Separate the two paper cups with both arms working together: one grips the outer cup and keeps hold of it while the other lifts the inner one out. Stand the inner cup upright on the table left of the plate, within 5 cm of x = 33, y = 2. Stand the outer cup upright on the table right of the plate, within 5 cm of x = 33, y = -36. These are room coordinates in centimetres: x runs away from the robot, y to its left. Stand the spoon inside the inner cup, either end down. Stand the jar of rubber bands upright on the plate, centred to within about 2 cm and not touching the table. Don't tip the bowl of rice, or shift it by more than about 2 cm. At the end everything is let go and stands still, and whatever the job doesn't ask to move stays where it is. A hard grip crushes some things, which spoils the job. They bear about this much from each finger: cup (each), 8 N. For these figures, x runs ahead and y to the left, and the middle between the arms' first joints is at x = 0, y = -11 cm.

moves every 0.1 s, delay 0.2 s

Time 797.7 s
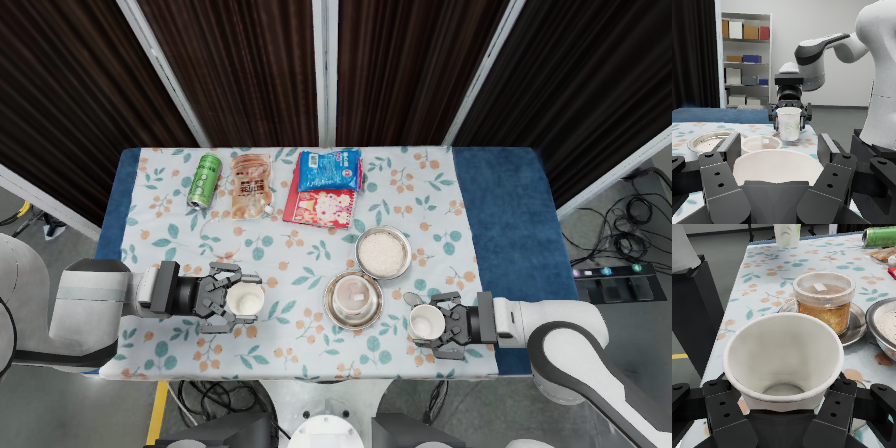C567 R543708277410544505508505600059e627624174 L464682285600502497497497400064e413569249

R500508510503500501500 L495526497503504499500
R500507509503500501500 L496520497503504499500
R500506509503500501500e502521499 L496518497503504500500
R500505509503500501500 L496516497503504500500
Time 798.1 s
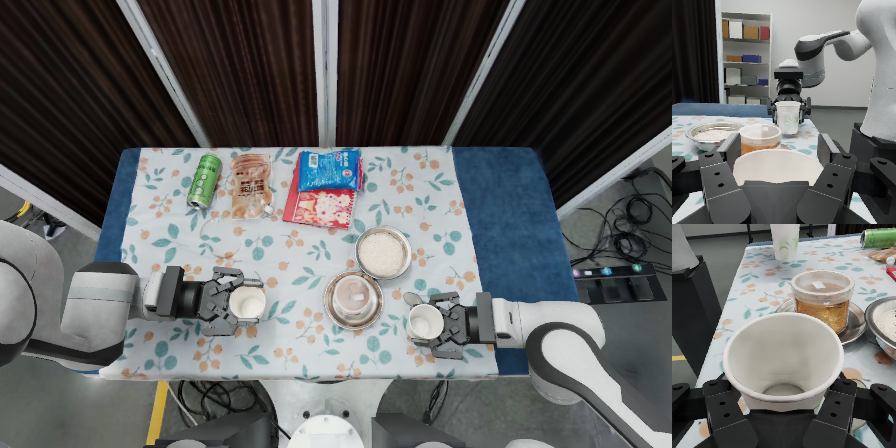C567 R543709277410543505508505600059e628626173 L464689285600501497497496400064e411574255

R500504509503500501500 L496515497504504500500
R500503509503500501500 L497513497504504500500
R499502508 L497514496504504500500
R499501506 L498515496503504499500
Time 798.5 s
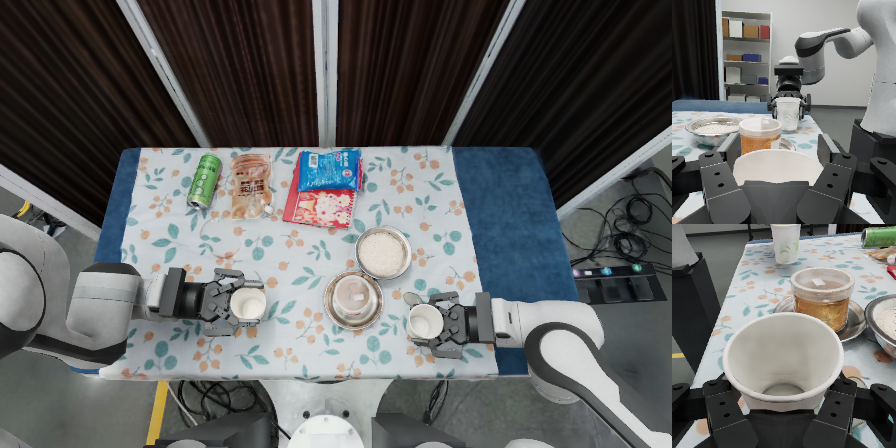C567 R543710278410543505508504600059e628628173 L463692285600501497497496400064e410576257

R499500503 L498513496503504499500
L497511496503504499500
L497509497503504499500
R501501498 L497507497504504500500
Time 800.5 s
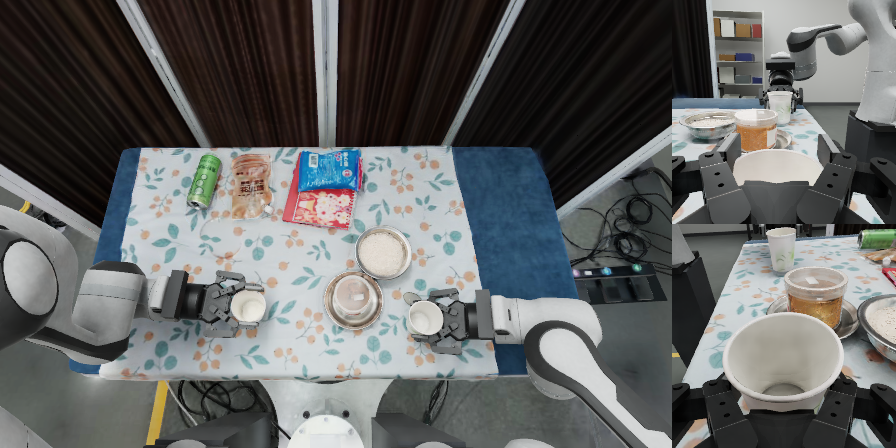C567 R544710280410542506508502600059e628631174 L462697284600501493493499400064e409580261

hold
hold
hold
hold
hold
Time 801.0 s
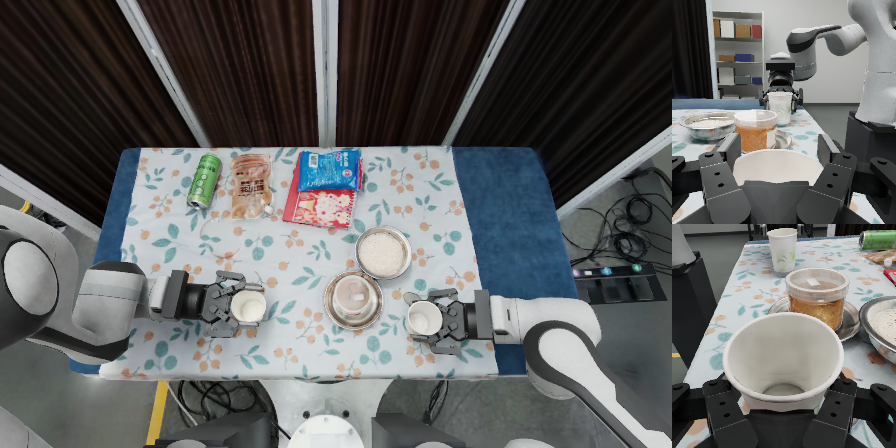C567 R543710280410542506507502600059e628631174 L463697284600501493493499400064e409580261

R501499500500501501526 L500499500500500500521
R502499500500501501526 L499499500500500500521
R502499500500501501525 L498499500500500500521
R503498500500501501513 L498499500500500500510
R515495500 L492488501
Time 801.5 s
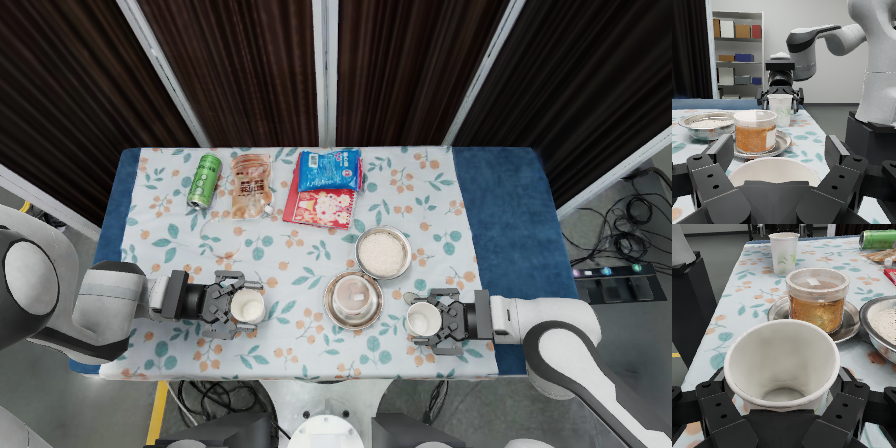C567 R543710280410542506507502600078e628631174 L463697284600501493493499400080e409580261

R527492499 L487477501
R539489498 L475470502501499502500
R546486498 L466467502500498505500
R538488499e492502482 L470473502499498505500
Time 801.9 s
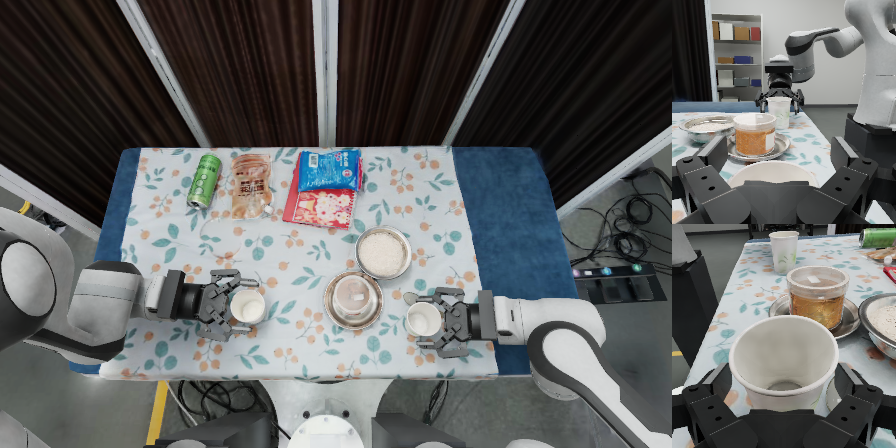C567 R546710279410543505507503600085e627630172 L461694284600500492492500400085e409579259

R533488500501502500500e492500483 L465478502498497507500
R529487501501503499500 L462484501498497509500
R530485502501504498500 L457488500498497510500
R524488502500503499500 L466492501498497508500
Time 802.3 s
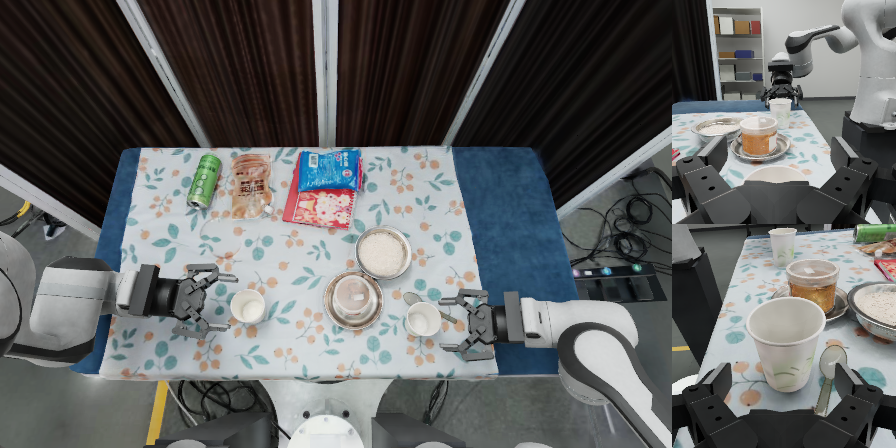C567 R557707278411545506509503600085e625628166 L451687284600506493493501400085e408572252

R519490502499506496460 L464493502498497509500
R515492503498508493460 L462494502498497510500
R512493504497510491460 L456494502498497512500
R508495503498509492471e490483489 L464494504498497510500
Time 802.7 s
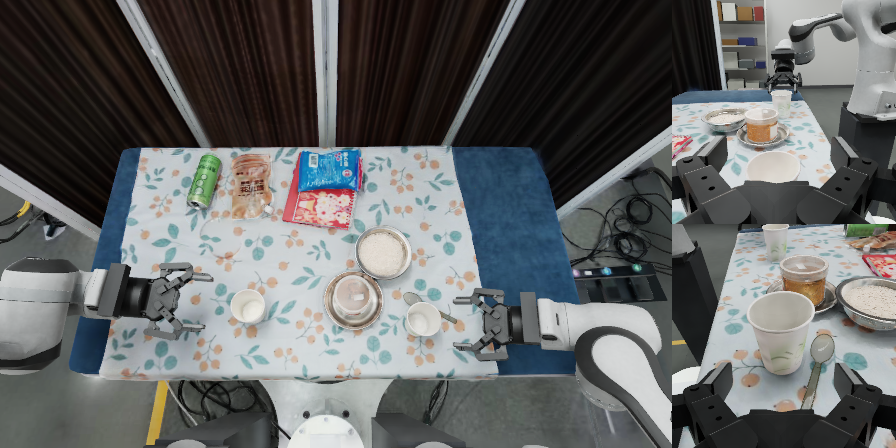C567 R564705278413549510513502599076e623626163 L440684283599513495495501400085e407568246

R505498502498509489486e490481489 L461493506498497510500
R504501503498510488500 L459493506498497511500
R503500506498512486500 L453494505498497512500
R502500504499509489500 L462495505498498510500
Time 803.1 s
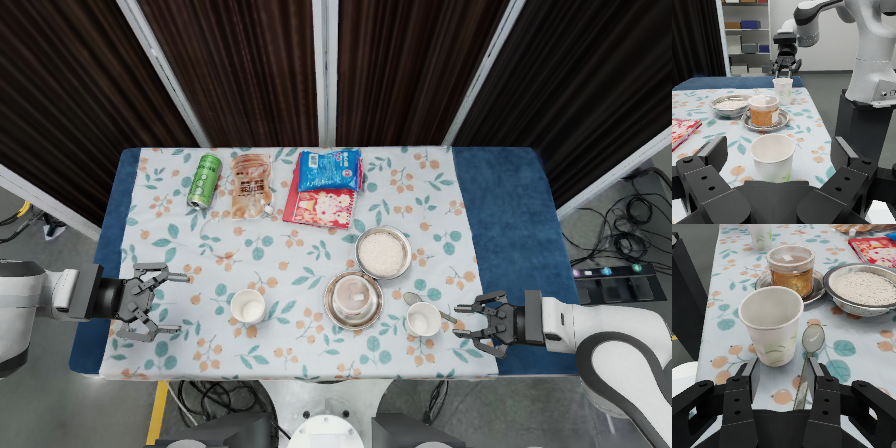C567 R566704279419556515521504598040e621621161 L429682283598521497497501400085e406565240

R502500503499509489500 L461494505498497510500
R503501503499509489500 L463495505497497509500
R504501504499510489500 L463495505497497509500
R504501504499509489500 L465496505498497509500
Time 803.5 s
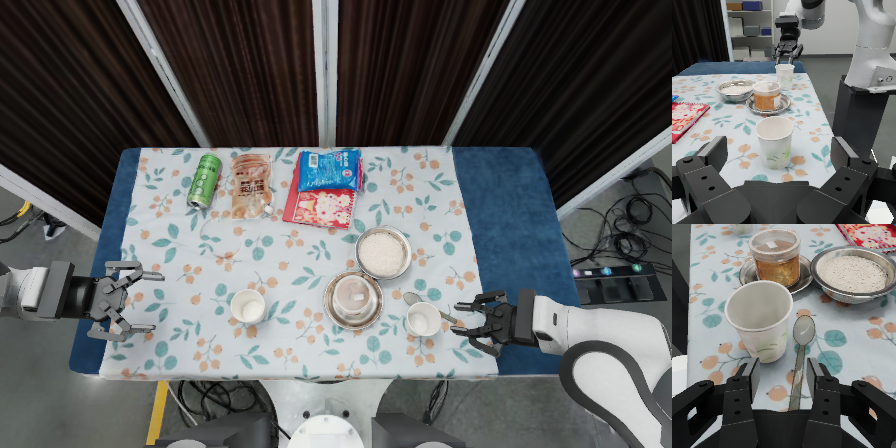C567 R566704281426564521530504595040e619615160 L418680283596530499499501400085e406563236

R504500503499507491500 L471497505498498508500
R505500502500506492500e495487500 L476498505498498507500
R505500503500505493500e495491499 L479498505497498506500
R505499504500505494500 L481499505497498505500
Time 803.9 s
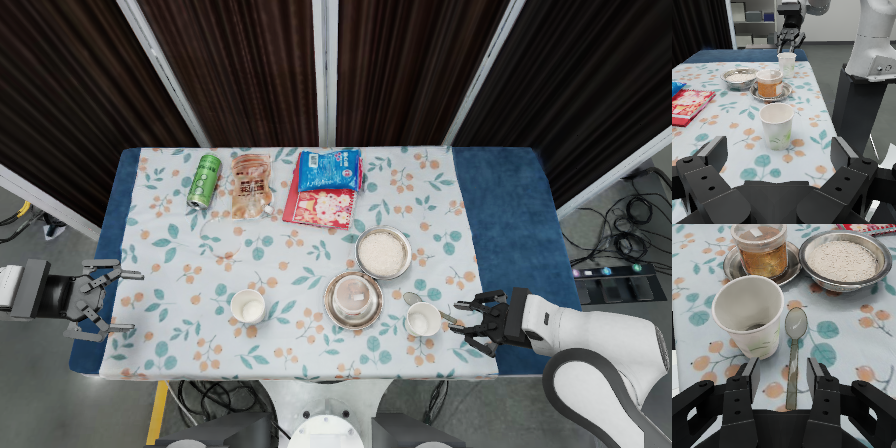C567 R566705281434571524537503593040e617609161 L409678283593536501500501400085e405562233

R504498505501505495500 L482499505497498505500
R505498505501505495500 L483499504498498505500
R505498504501505495500 L483499504498498505500
R505499503501504495500 L483499504498498505500
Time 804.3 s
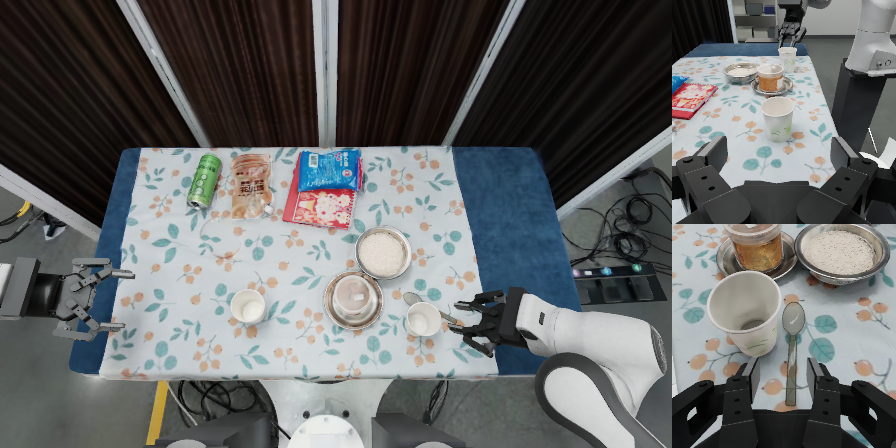C567 R566705282438574526540502592040e617607162 L406677283592538501500501400085e405562232

R505499503501504496500e497497498 L485499504498498504500
R505499503501503497500e498499497 L488500504498498504500
R504498504501503498500 L491500504497498503500
R504497504502502498500 L492500504497498503500
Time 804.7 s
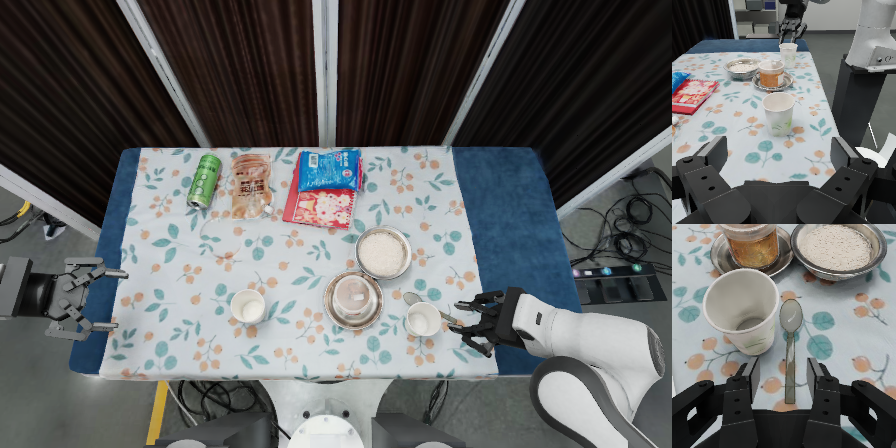C567 R566705282441576527542501591040e616605162 L403677283592540501501502400085e405562232

R504497503 L493500504497499503500
R502498502 L493500503498499503500
R501499501 L494500503
L496500502
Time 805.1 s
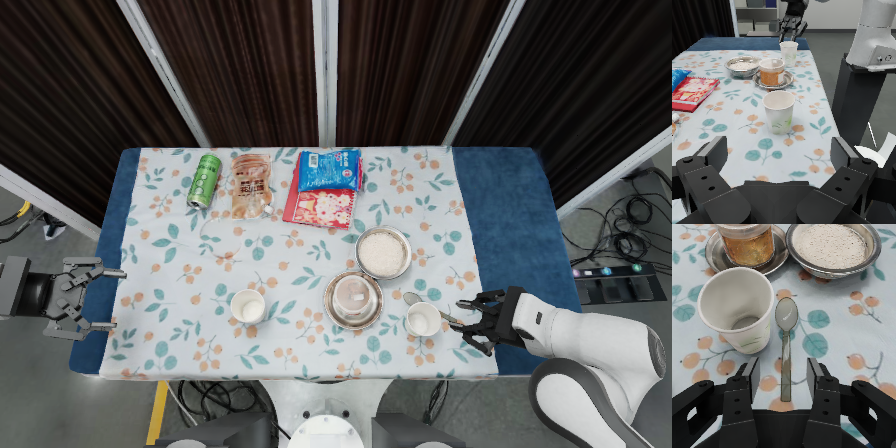C567 R567705283443577528544500590040e616605162 L402677283591541501501500400085e405562232

hold
hold
hold
hold
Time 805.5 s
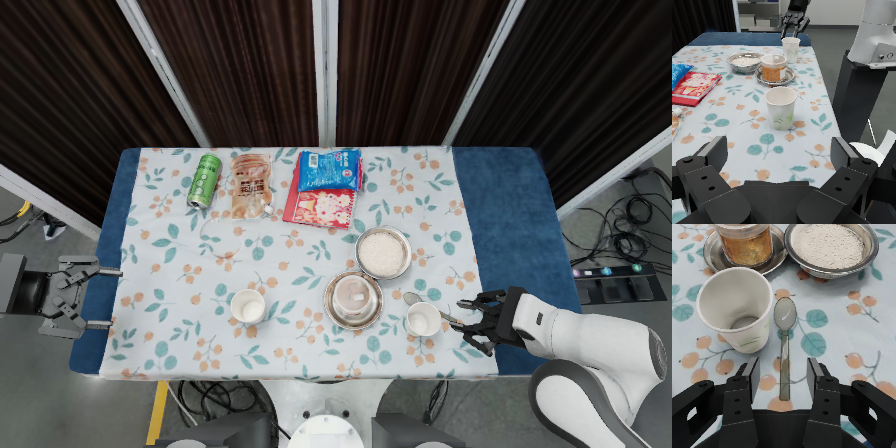C567 R567705283443577529544499590040e616605162 L400677284590543502502500400085e405562231

hold
hold
hold
R495508503500501500488
R491516505500501500488
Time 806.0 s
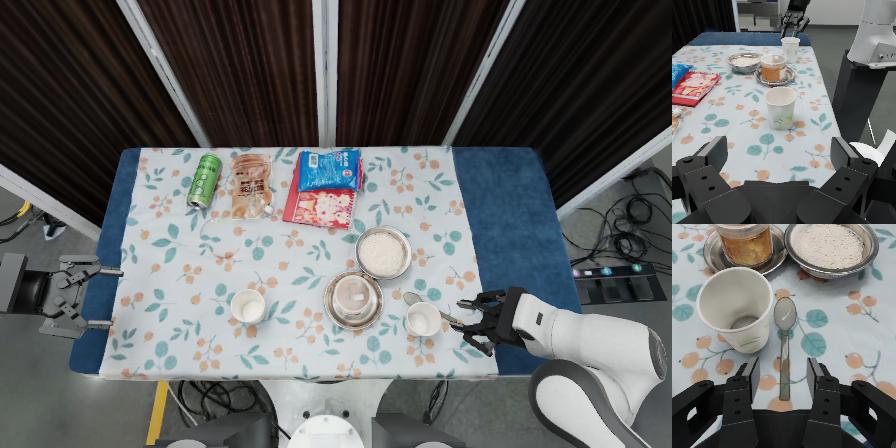C567 R567705283443577529544499590040e616605162 L401677284590543501502499400085e405562231

R490517505499500501489
R489520504
R493520505
R498520505e514507521
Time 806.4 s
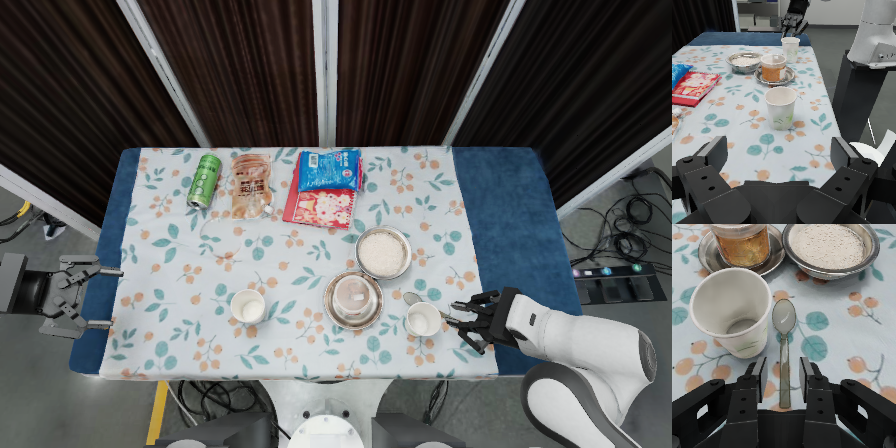C567 R565707283443576530545499589028e618606164 L401677284590543501502499400085e405562231

R502517504e510507515
R503515504
R503514504
R502513504
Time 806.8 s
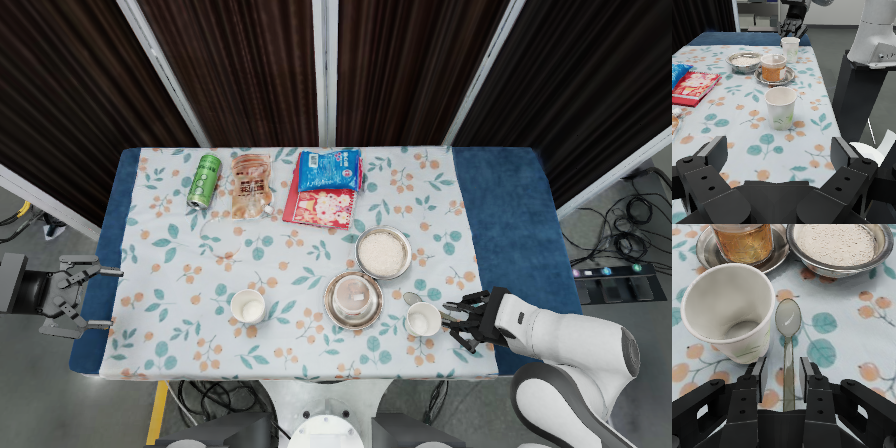C567 R562711284443577529545499590028e621607169 L401677284590543501502499400085e405562231

R502513504
R502513504
R503513505
R503513505e508513506
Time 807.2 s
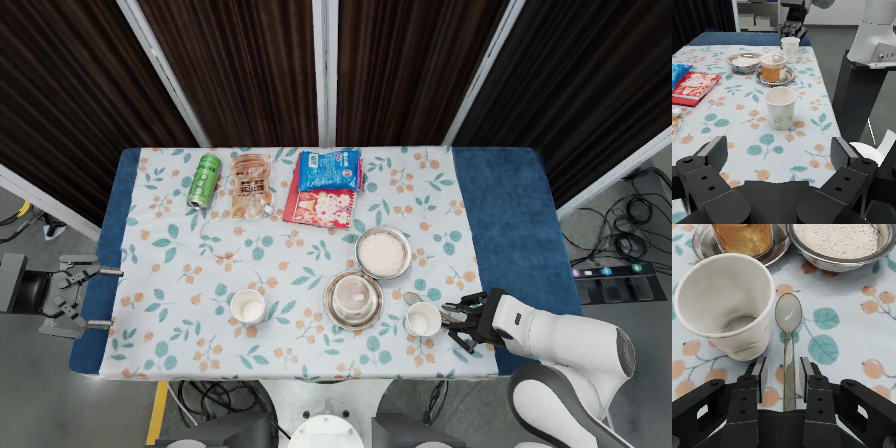C567 R562713284443577529545499589028e622608170 L401677284590543501502499400085e405562231

R503510505e507513505
R502508505
R501506506
R500505506
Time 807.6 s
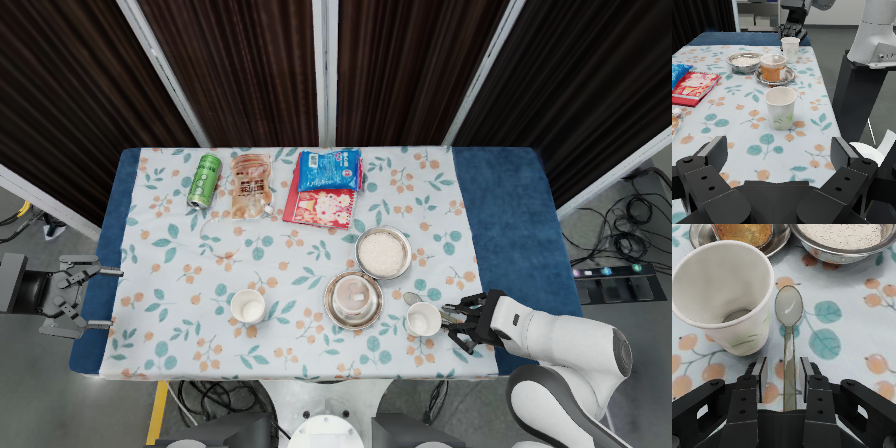C567 R563715284444578529545499589028e622608171 L401677284590543501502499400085e405562231

R500505506
R500505506
R500505506
R499503505
R499502503
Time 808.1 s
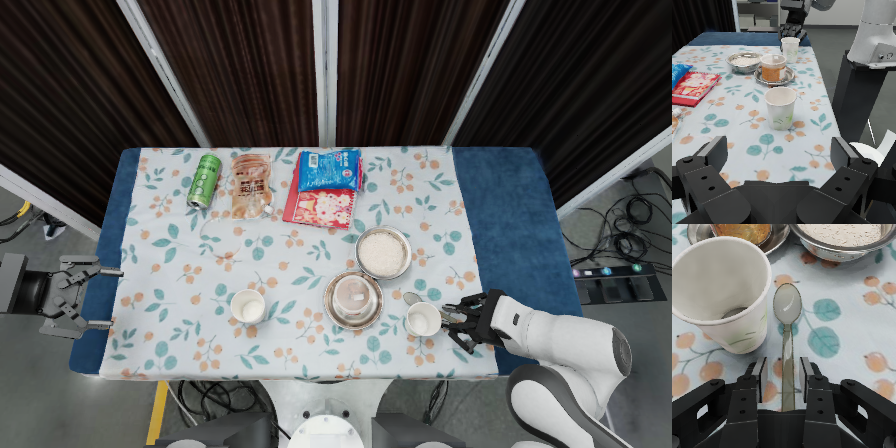C567 R563716284444578529545499589028e623609172 L401677284590543501502499400085e405562231

hold
hold
R501500497
R501500497
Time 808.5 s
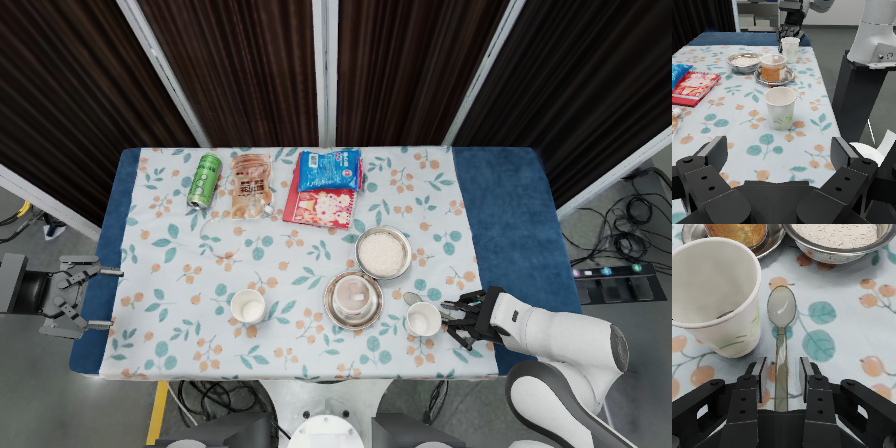C567 R563717286442576529545499589028e624612172 L401677284590543501502499400085e405562231

R501499498
R501499498
R501499498
R501499498
R501499498
R501499498
R501499498
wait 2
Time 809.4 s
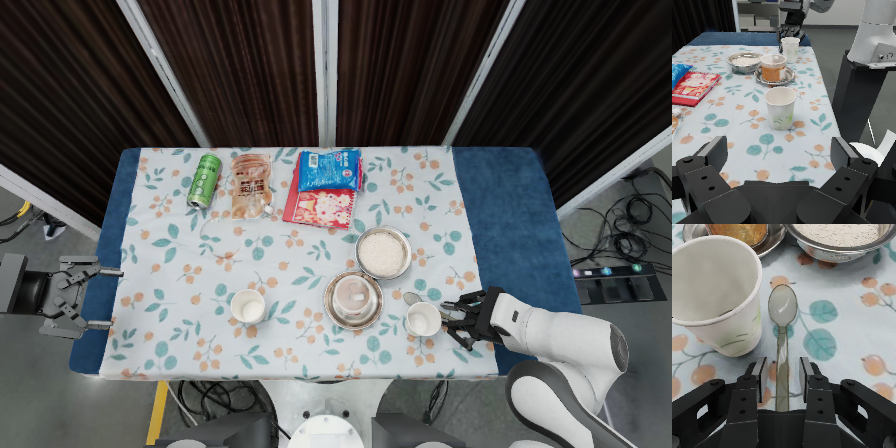C567 R563717285442577529545500590028e624612172 L401677284590543501502499400085e405562231

hold
hold
R499499499
hold
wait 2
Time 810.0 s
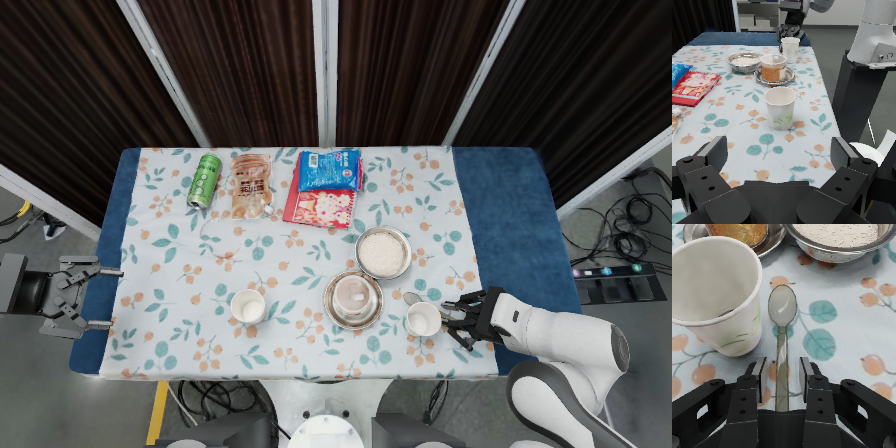C567 R563717285443577529544500590028e624612172 L401677284590543501502499400085e405562231

hold
R501501499500501500472
R500501499500501499472
R500501499500501499473
R500501499500500500488
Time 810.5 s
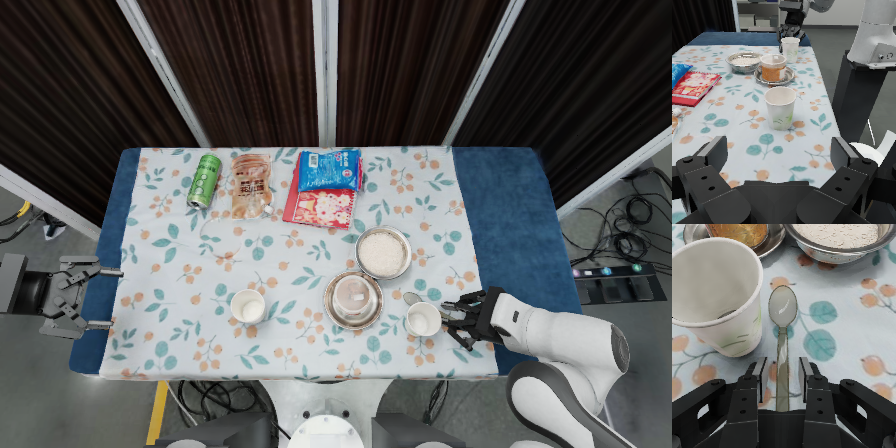C567 R563716285443577529545500590020e624612172 L401677284590543501502499400085e405562231

R500501500500500500491
R501501500500501500491
R501501500500501500491
hold
R502487503e495500490
R502473505e491498482
